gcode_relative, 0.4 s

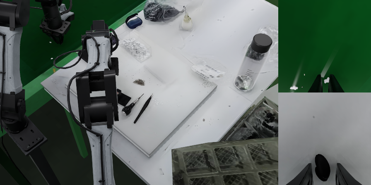R 325 177 15, 11 13 -99, 76 -65 0, 30. L 331 471 -22, -1 -1 -100, 42 -91 0, 10. Camera -75 -420 960, 39 41 -82, 72 -69 0

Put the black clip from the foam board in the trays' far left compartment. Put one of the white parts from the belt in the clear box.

T1 G91 G1 X0.3 Y0.1 Z0.1 A0.2 B-0.3 C-0.4 S18.4
T2 G91 G1 X-0.5 Y0.0 Z0.4 A-0.2 B-0.1 C0.0 S0.0
